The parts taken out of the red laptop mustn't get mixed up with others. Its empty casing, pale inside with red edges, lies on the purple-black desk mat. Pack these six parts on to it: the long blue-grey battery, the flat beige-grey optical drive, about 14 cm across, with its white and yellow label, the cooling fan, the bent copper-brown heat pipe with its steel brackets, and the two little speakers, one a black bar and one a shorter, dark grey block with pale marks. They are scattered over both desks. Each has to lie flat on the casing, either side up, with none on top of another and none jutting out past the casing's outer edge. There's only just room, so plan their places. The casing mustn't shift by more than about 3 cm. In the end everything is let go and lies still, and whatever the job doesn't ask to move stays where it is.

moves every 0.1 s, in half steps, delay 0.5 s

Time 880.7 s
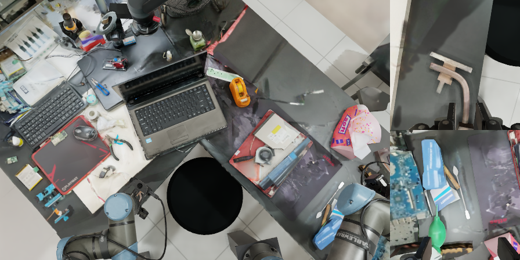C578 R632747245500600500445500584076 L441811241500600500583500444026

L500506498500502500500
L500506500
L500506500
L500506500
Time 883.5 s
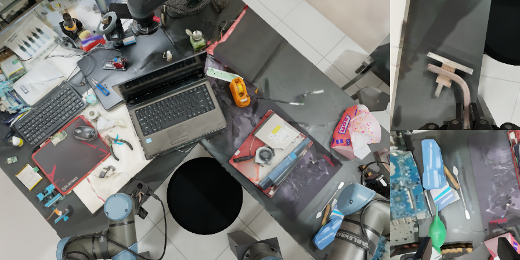C578 R632747245500600500445500584076 L441810241500600500582500443010

hold
hold
hold
hold
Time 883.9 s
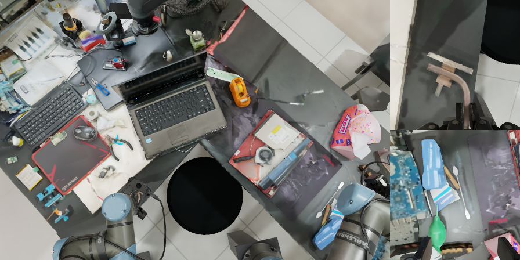C578 R632747245500600500445500584076 L441805241500600500582500443010

L503498506500504500490
L519490527500514500490
L543480556500530500490
L574472584500546500490
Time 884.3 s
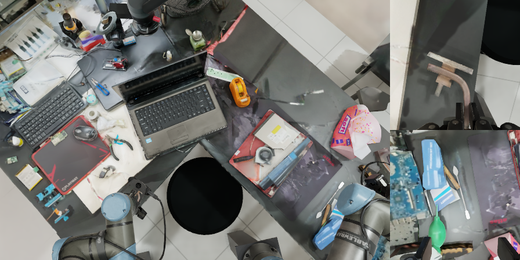C578 R632747245500600500445500584076 L441804241500600500582500443010

L605468605500558500490
L638470613500568500490
L675476614500576500490
L706484604500582500490
L733494585500584500490
L748502559500584500490
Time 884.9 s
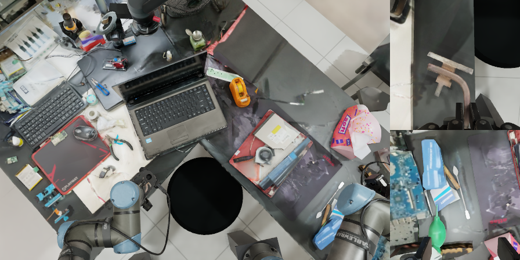C578 R632747245500600500445500584076 L449800252500600500569500428010

L756514530498582500490
L750520505500576502490
L728526482500566502490
L694526467500556500490
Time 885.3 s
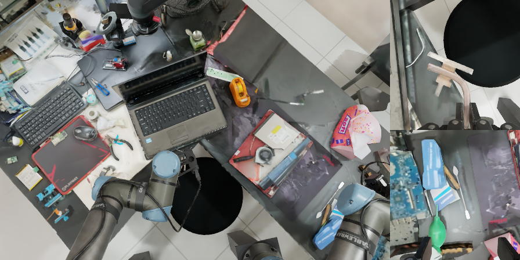C578 R632747245500600500445500584076 L481796272500600500528500404010

L646522465498542500490
L592516474500526500490
L540508487500512500490
L509504495
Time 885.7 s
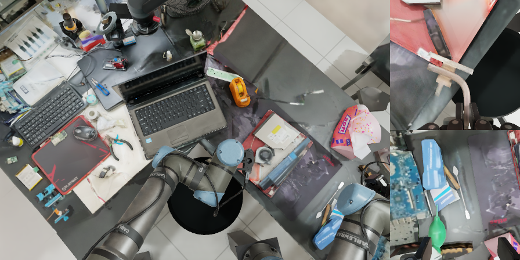C578 R632747245500600500445500584076 L527798278500600500478500402010

hold
hold
hold
L500506500
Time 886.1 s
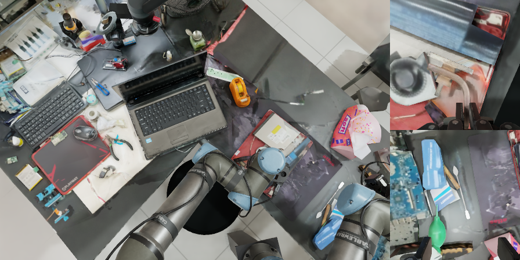C578 R632747245500600500445500584076 L551801273500600500455500410010

L500512500
L500516500
L500518500
L500516500
L500516500
L498514500
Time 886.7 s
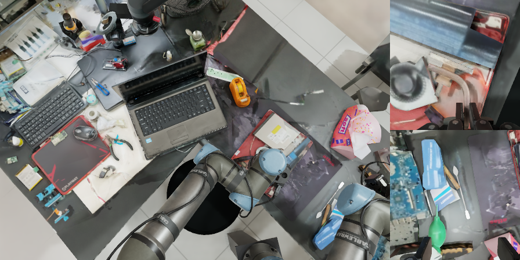C578 R632747245500600500445500584076 L552802272500600500454500411010

L498514500
L498512500
L500510500
L500510500
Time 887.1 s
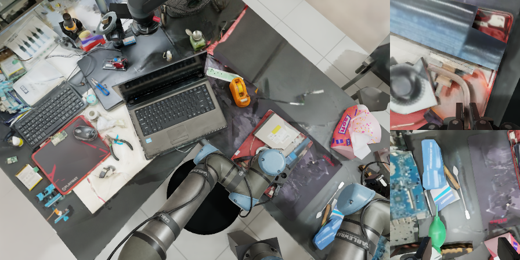C578 R632747245500600500445500584076 L552804272500600500454500411010

L500510500
L500508500
L500508500
L500508500
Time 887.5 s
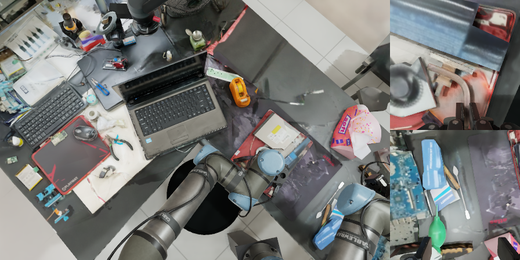C578 R632747245500600500445500584076 L552806272500600500454500411010

L500510500
L500510498
L498510498
L498508498
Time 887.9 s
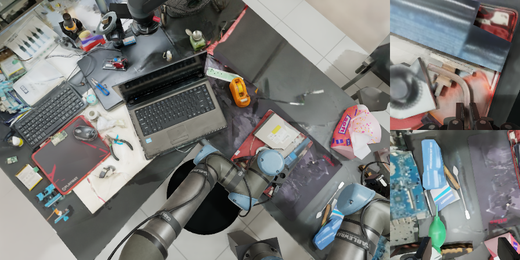C578 R632747245500600500445500584076 L552807273500600500454500411010

L500508500
L500508500
L500508500
hold
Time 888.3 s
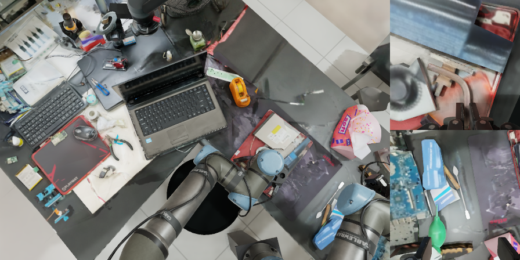C578 R632747245500600500445500584076 L552808273500600500454500411010

hold
hold
hold
hold
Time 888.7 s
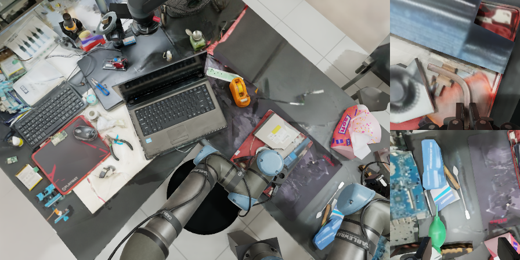C578 R632747245500600500445500584076 L552809273500600500454500411010

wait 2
L500500500500500500514
L500500500500500500509
L500498500500500500509
hold
L500486500
L500474500
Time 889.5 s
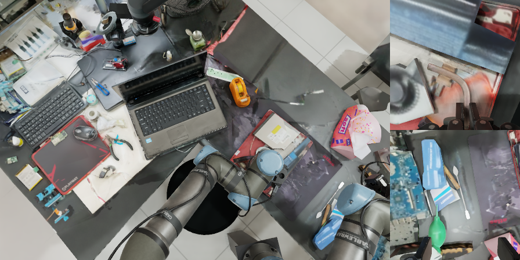C578 R632747245500600500445500584076 L552810272500600500454500411010

L500462500
L502460502
L502460502
L502460502
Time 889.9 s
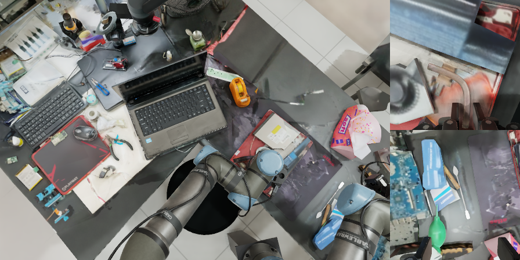C578 R632747245500600500445500584076 L552810272500600500454500411019

L502464502
L502476502
L502488502
L500494500
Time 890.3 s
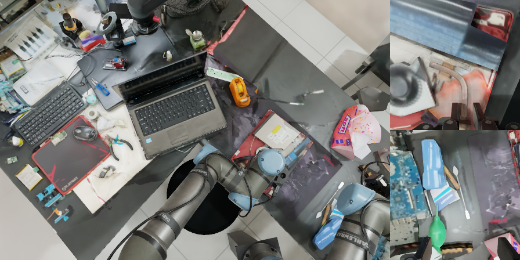C578 R632747245500600500445500584076 L551805272500600500454500411019

L500494500
L500494500
L502494502
L502494502
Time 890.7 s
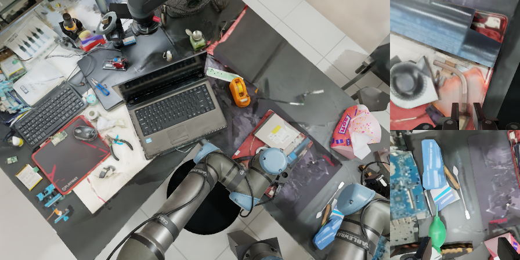C578 R632747245500600500445500584076 L552800272500600500454500411019

hold
hold
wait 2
L489500507500496500500
L454498526500488500500
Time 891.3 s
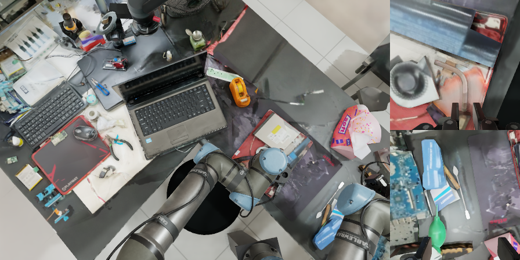C578 R632747245500600500445500584076 L552800273500600500454500411019

L402498552500474500500
L349496575500460500500
L303496585500448500500
L265496582500440500500
L235498568500432500500
L216500545500426500500
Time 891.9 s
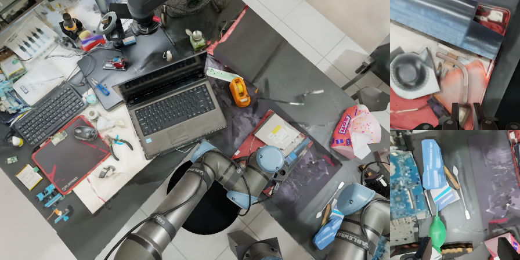C578 R632747245500600500445500584076 L547799275500600500458500409019

L205504517500420500500
L207506487500418500500
L223510457500420500500
L246512434500422500500
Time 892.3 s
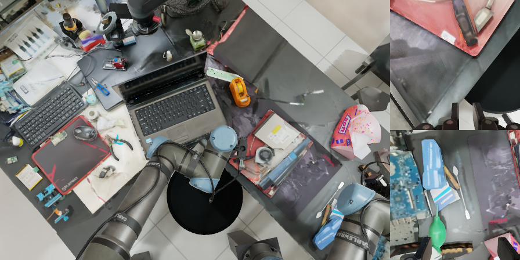C578 R632747245500600500445500584076 L511798290500600500490500401019

L277514416500426500500
L311516406500432500500
L347516407500440500500
L384516416500450500500
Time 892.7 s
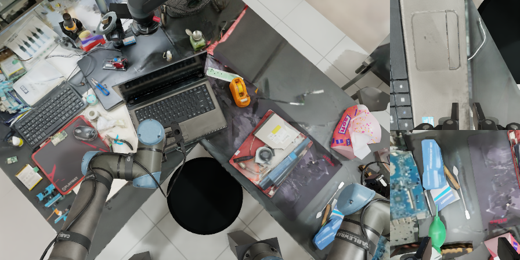C578 R632747245500600500445500584076 L458799292500600500538500408019

L420512435500462500500
L453508457500478500500
L480504481500490500500
L495502495
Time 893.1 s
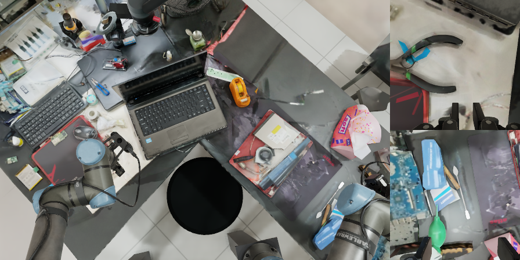C578 R632747245500600500445500584076 L419801277500600500575500434019

hold
hold
hold
L505506507500500500513
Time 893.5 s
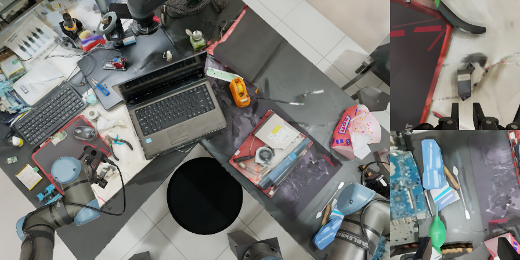C578 R632747245500600500445500584076 L405803267500600500587500451019

L508510513500500500513
L512514518500500500513
L512512516
L510512515
L510510513
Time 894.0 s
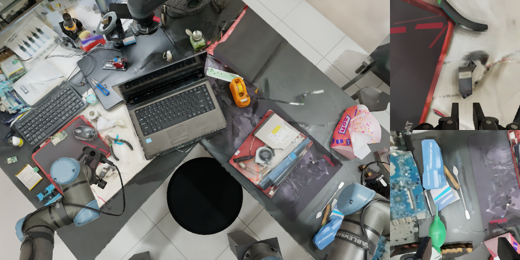C578 R632747245500600500445500584076 L405803266500600500588500452019

L508510513
L509508511
L507508511
L505508509
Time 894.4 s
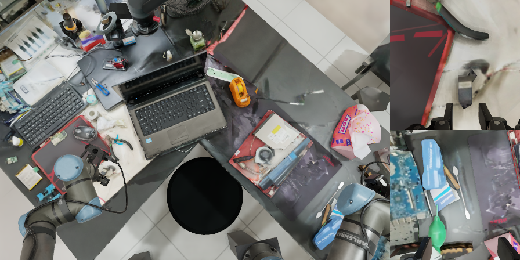C578 R632747245500600500445500584076 L406805269500600500588500452032

L505506507
L504508503
L502508500
L500510500
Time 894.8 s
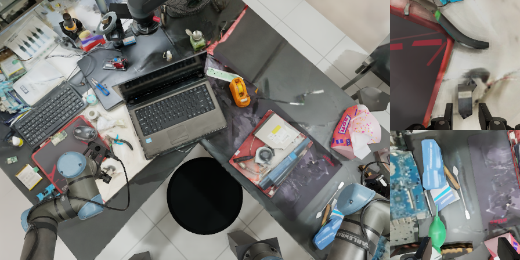C578 R632747245500600500445500584076 L408806271500600500588500452032

L502510498
L502510498
L502510498
L500510498
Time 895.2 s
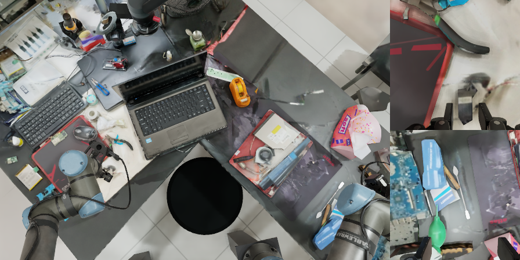C578 R632747245500600500445500584076 L408807272500600501588500452032

L502510498
L502508498
L502508498
L500508498
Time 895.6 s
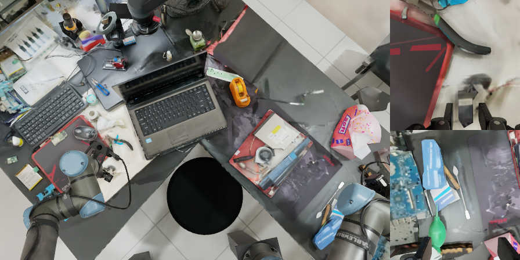C578 R632747245500600500445500584076 L408808273500600501588500452032

L500510498
L502508498
L502508498
L502508498
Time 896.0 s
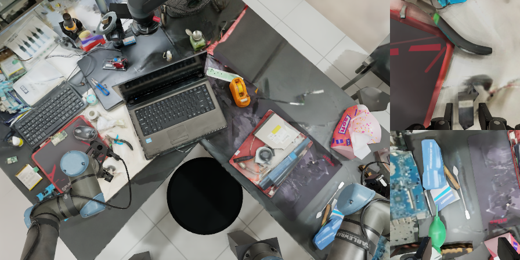C578 R632747245500600500445500584076 L408809273500600501588500452032

L500506498
L502504498
hold
hold
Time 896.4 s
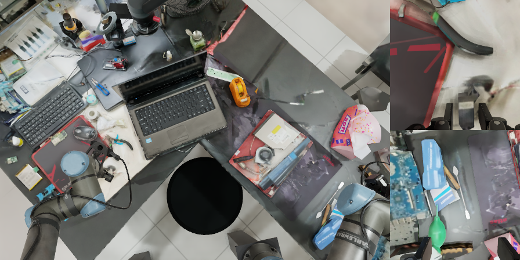C578 R632747245500600500445500584076 L408810273500600501588500452032

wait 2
L500502498498502500468
L500502500498502500468
L500500500500502500468
L500500502500500500483
L500500500500500500483
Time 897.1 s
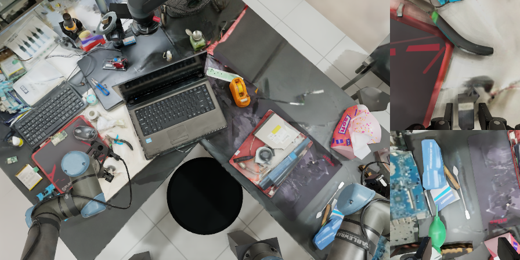C578 R632747245500600500445500584076 L408811273500600501588500452032

L500500500500500500483
hold
hold
hold
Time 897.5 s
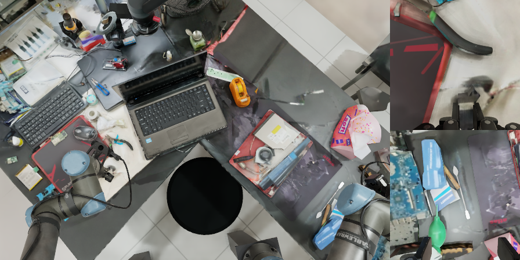C578 R632747245500600500445500584076 L409811272500600500587500452017

hold
L500488500
L500476500
L500464500
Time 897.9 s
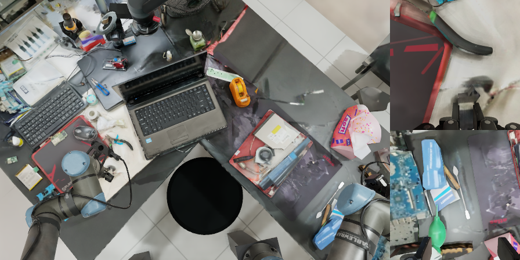C578 R632747245500600500445500584076 L409811272500600500588500452017

L498464502
L498464502
L498464502
L500468502
L500480502
L500492502
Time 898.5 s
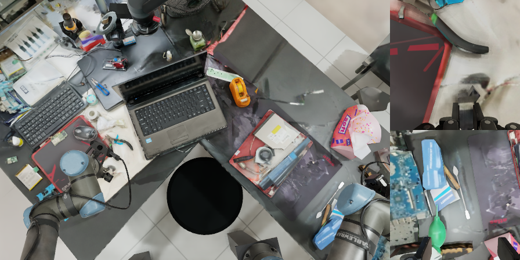C578 R632747245500600500445500584076 L409808272500600500588500452017

hold
hold
hold
hold
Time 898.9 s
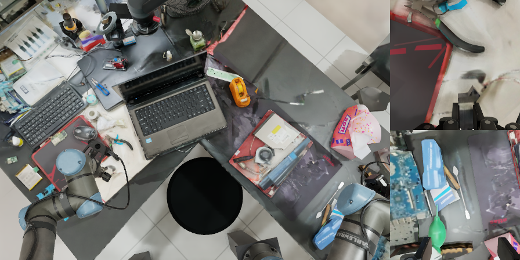C578 R632747245500600500445500584076 L409802272500600500587500452017

hold
L507498509500506500490
L532494534500520500490
L571490572500542500490
L619488605498564500490
L669486625498582500490
L719488630498594500490
L767492620500604500490
L806500595500610500490
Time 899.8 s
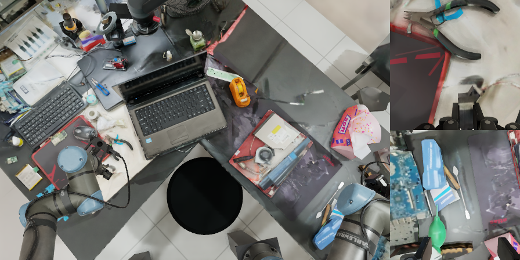C578 R632747245500600500445500584076 L412800276500600500584500445017

L707504550500572500490
L719508523500572500490
L748512499498578500490
L726510498500570500490
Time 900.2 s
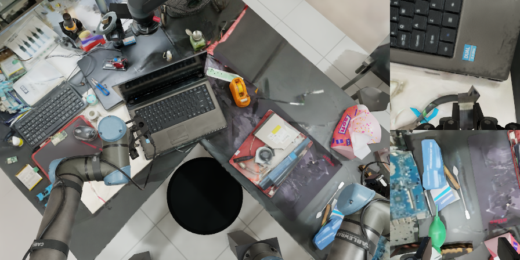C578 R632747245500600500445500584076 L444797298500600500546500411017

L710516471498564502490
L710518453500564502490
L765518432500580500490
L697522429500560500490
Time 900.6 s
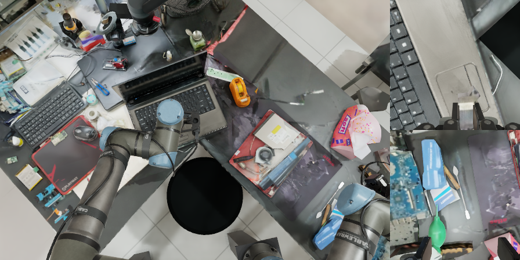C578 R632747245500600500445500584076 L487797308500600500495500400017

L622516450498536500490
L554512475500516502490
L511506493
L500506498
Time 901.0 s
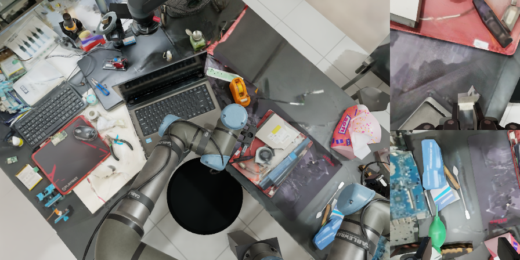C578 R632747245500600500445500584076 L531799303500600500451500413017

L498506500
L500504500
L500504500
L500504500
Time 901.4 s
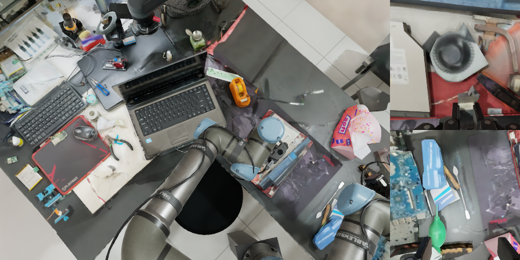C578 R632747245500600500445500584076 L552800295500600500433500425017

hold
hold
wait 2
L500506500
L500512500
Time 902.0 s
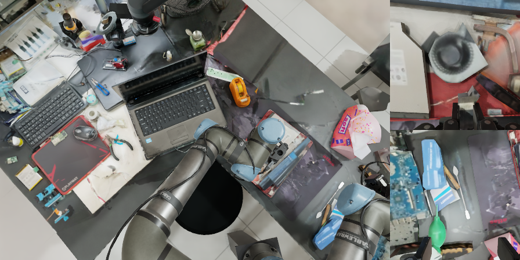C578 R632747245500600500445500584076 L552801295500600500433500426017

L498516500
L498516500
L498514500
L500514500
L498512500
L498512500
L498510500
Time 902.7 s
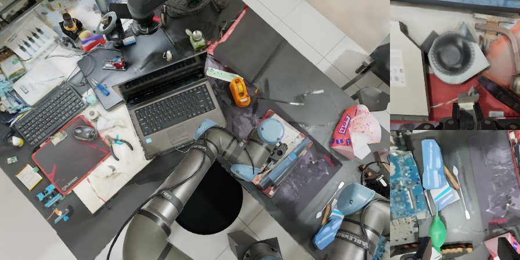C578 R632747245500600500445500584076 L552803295500600500433500426017

L498510500
L498508500
L498508500
L498506500
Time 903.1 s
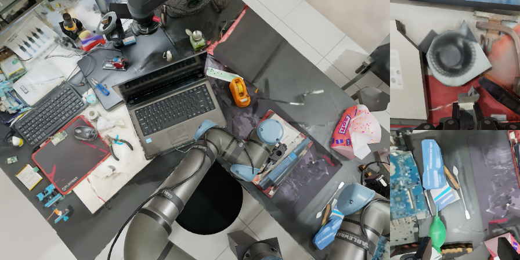C578 R632747245500600500445500584076 L552805295500600500433500426017

L498506500
L498506500
L500508500
L498508500
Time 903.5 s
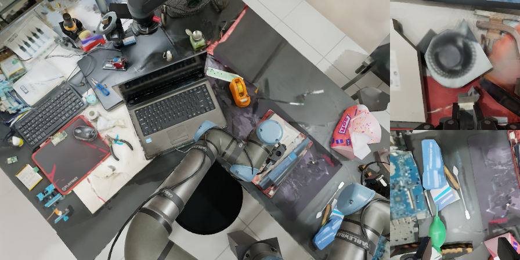C578 R632747245500600500445500584076 L552806295500600500433500426017

L498508500
L498506500
L500506500
L498506500
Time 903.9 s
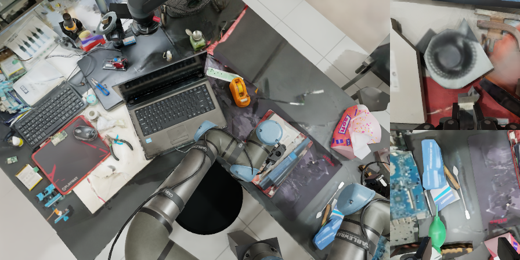C578 R632747245500600500445500584076 L552807295500600500433500426017

L498506500
hold
hold
hold
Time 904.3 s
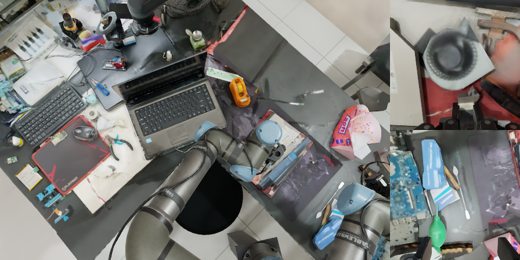C578 R632747245500600500445500584076 L552808295500600500433500426017

hold
L498500500498500500514
L500500500500500500510
L500498498500500500510
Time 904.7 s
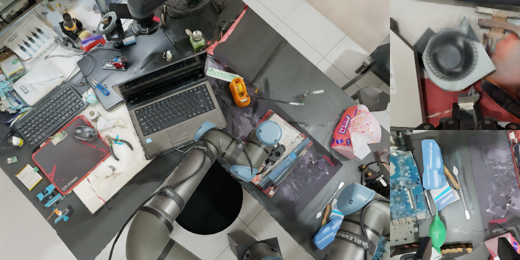C578 R632747245500600500445500584076 L552809295500600500433500426017

hold
L500486498
L502472500
L502462500
L502460502
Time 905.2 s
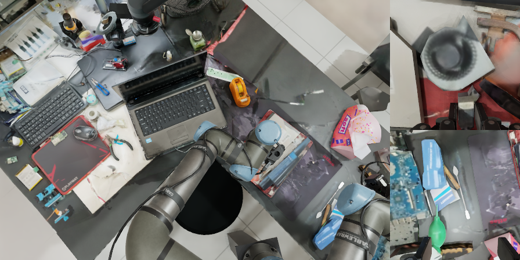C578 R632747245500600500445500584076 L552809295500600500433500426026

L502460500
L502462502
L502474500
L502486500
